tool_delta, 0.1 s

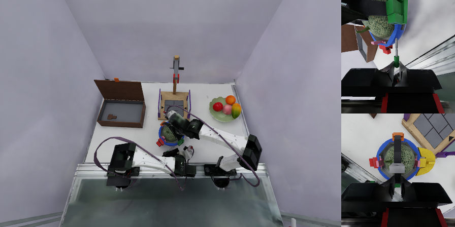R 45 815 328, -36 84 41, 76 1 65, 18. L -11 863 211, -7 71 70, 49 63 -60, 15. Camera 973, 1 87 50, 100 -2 0

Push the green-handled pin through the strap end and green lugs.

R500500500500500500482 L507500500500503498485
